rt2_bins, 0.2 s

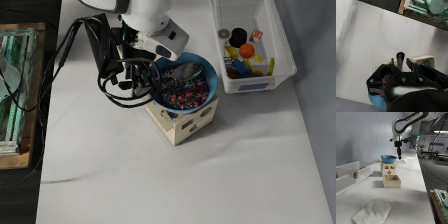R 476 -213 202, -21 -6 -98, -29 96 0, 49. Camera 533 -614 842, 3 45 -89, 100 -7 0

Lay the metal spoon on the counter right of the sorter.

0 128 128 128 128 128 128 232
